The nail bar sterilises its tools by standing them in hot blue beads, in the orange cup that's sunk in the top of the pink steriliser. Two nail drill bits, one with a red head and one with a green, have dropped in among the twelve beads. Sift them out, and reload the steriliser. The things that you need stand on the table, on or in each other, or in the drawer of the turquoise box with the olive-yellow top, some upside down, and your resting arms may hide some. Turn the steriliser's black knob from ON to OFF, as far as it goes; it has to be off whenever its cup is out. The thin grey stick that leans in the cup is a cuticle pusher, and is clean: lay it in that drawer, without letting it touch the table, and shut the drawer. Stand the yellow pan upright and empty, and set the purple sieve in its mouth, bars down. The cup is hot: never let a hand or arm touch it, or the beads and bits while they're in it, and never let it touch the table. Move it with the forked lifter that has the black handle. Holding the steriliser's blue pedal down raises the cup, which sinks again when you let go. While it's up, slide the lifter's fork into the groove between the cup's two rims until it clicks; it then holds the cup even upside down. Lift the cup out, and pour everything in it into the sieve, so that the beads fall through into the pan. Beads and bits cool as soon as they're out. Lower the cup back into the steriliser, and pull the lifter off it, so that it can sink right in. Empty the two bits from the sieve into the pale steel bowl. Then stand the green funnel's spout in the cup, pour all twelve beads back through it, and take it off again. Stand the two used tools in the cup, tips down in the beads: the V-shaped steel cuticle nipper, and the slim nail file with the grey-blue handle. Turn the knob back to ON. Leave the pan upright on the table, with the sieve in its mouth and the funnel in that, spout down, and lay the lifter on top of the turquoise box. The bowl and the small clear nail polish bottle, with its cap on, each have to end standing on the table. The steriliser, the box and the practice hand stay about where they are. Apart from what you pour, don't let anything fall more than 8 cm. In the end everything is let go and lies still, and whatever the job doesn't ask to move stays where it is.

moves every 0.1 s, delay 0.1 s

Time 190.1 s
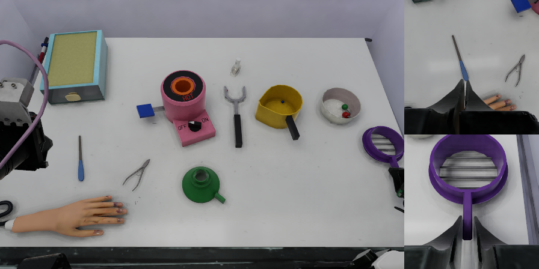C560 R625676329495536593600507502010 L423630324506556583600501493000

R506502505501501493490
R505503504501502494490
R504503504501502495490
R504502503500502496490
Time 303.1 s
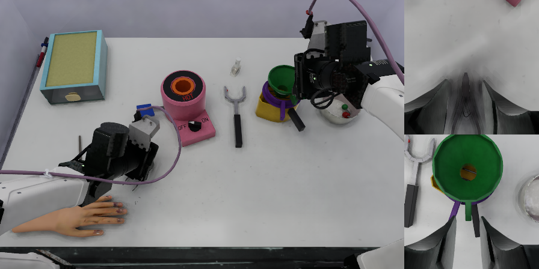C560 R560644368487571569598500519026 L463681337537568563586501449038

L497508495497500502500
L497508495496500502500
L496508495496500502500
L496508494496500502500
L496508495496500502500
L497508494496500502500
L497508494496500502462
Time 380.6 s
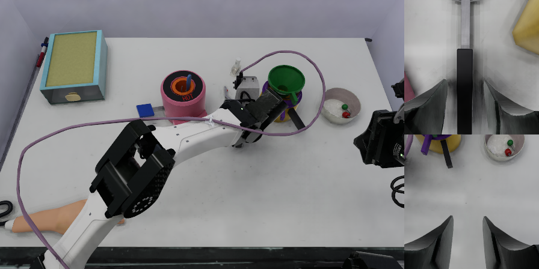C560 R582630325492557582600500510032 L526680363499570572600501501042

L501501499
hold
hold
hold
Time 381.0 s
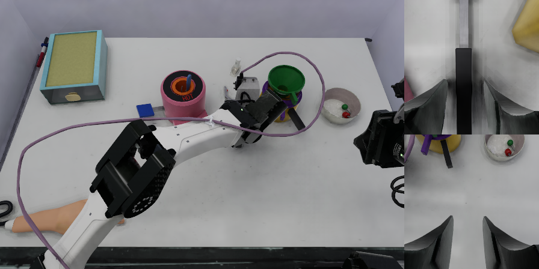C560 R582630325492557582600500510032 L526680363499570571600501500042

hold
hold
L500499500500500500460
L500499500500500500460
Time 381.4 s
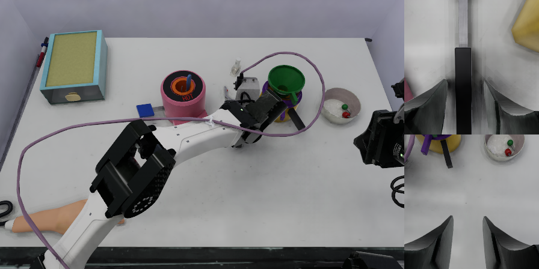C560 R582630325492557582600500510032 L526681363500570571600501500036

L500499500500500500471
L500499500500500500483
L500499500500500500483
L500499500500500500483
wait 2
L500495500
L500491500
L500483500
L500474500
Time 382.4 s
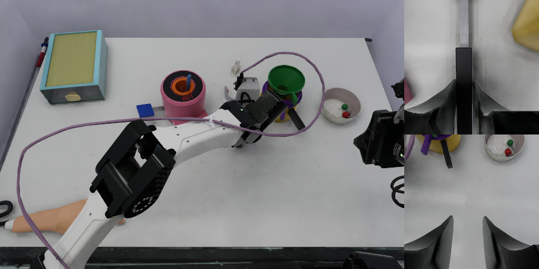C560 R582630325492557582600500510032 L526681363500571571600501500018

L500475500
L502476501
L502479502502500498490
L503480503502500497490
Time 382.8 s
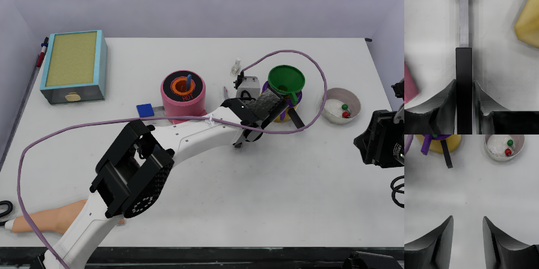C560 R582630325492557582600500510032 L525679362498572569600503499018

L504479504503500497490
L504479504503500496490
L505479504503500496490
L504480504503500497490
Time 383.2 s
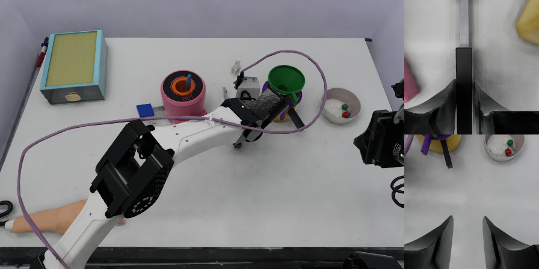C560 R582630325492557582600500510032 L525679362498572569600504499018

L504481504503500497490
L503484503502500497490
L501491501
hold
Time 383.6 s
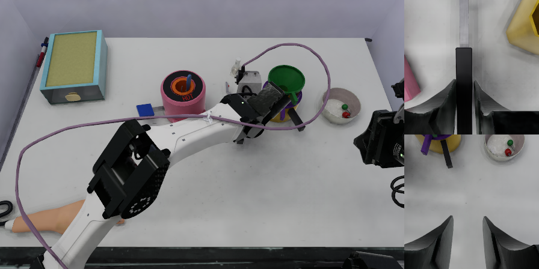C560 R582630325492557582600500510032 L526674363500571571600500499018

L499505500
L499507499
L499506499
L499506499
L499506499
L499506499
L499506500
L499506500
L499505500
L499505500
L499505500
L499505500
L499505500
L498499499
L497493499
L494477498
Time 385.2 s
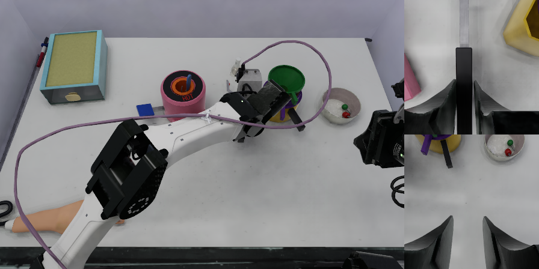C560 R582630325492557582600500510033 L526673363501571571600500499018

L492460498
L488441500
L483426502502499499490
L473418505
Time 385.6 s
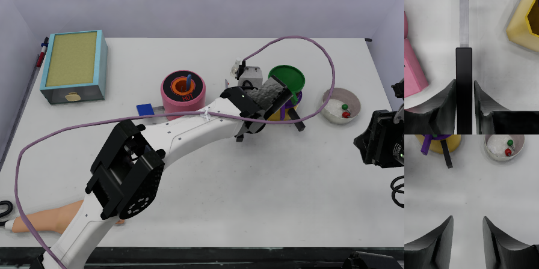C560 R582630325492557582600500510033 L525668362499572569600502499018

L476432505
L470435505
L466439506
L462436507
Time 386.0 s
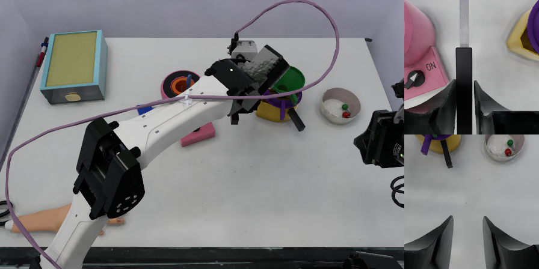C560 R582630325492557582600500510033 L519651364499571570600501500018

L455434511501500500490
L449434512
L447446511
L449458511501500500490
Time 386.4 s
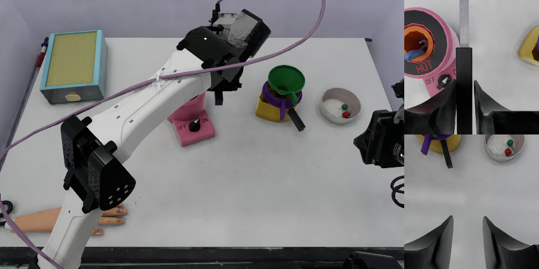C560 R582630325492557582600500510033 L507637370497571570600502502018

L456468509
L458478509
L458487509
L457489512501502500490
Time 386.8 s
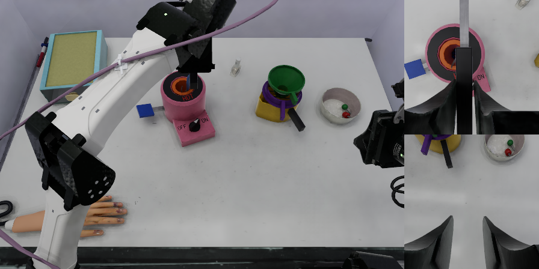C560 R582630325492557582600500510033 L493630374495572569600503504018

L469486512504501498490
L470483514505501497490
L470482515506502497490
L464483517505502497490
